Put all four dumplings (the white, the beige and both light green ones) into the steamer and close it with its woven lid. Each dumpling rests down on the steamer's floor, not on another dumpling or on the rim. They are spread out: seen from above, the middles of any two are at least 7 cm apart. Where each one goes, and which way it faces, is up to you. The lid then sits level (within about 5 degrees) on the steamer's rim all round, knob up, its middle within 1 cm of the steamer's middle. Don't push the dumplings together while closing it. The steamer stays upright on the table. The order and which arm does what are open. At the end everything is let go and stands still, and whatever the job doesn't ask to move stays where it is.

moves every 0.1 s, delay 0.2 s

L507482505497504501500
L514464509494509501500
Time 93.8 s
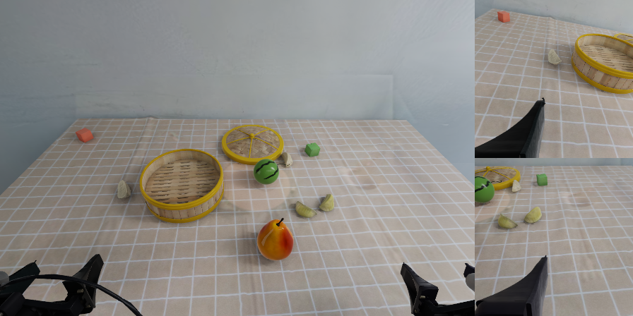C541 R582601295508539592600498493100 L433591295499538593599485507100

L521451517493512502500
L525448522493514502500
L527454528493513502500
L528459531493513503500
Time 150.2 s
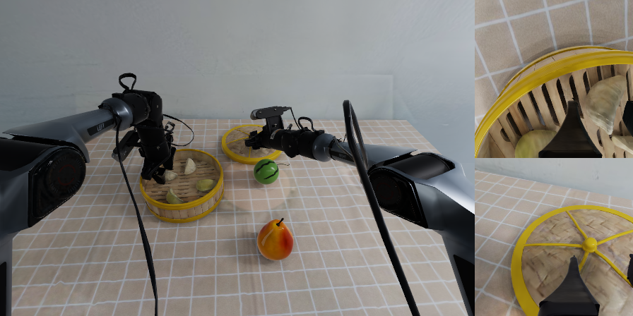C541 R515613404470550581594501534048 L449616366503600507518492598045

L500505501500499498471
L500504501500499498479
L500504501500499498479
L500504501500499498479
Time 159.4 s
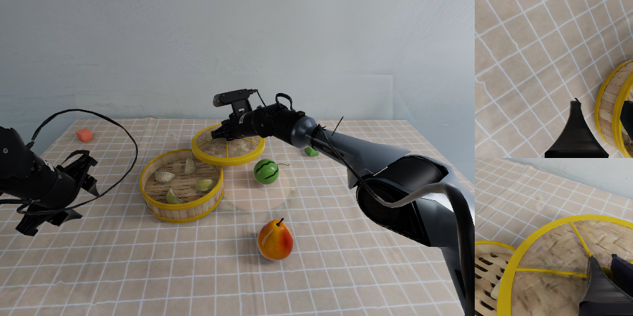C541 R489597388458558570586502551016 L424593325498593537544467583040

R466468472509492504490
R466469472509492505490
R466470472509492505490
R466471473509492505490
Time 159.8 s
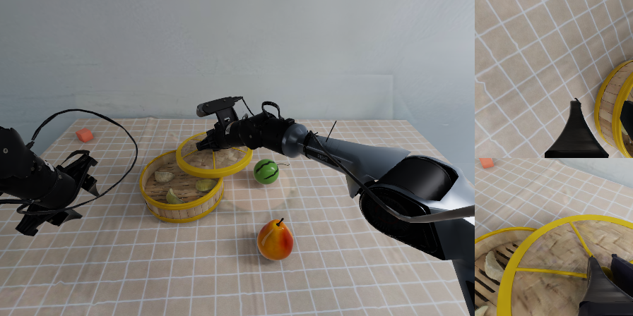C541 R479598378452558566582502558016 L424593325498593537544467583040

R467472474508493505490
R471473477508493505490
R475474481507494505490
R483473490507496505490
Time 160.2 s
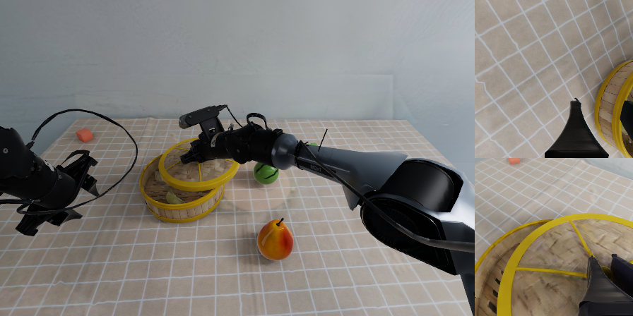C541 R470599368447557563577502564016 L424593325498593537544467583040

R485473492507496504490
R485473492507496504490
R485473491506496504490
R485474492506497504490
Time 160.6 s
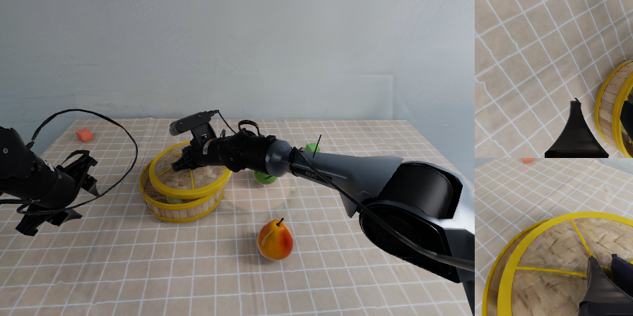C541 R466600363444556561575502566016 L424593325498593537544467583040

R486474493506497505490
R487474494506497505490
R488475494506497505490
R488475494506497504490
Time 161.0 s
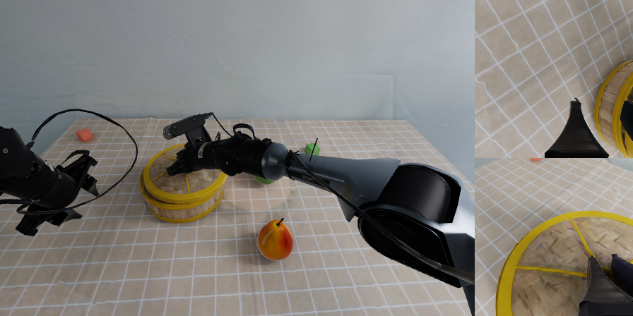C541 R463600360443556560573502568016 L424593325498593537544467583040

R489474495506498504490
R490474497506498504490
R492474498506498505490
R493474500506499505490
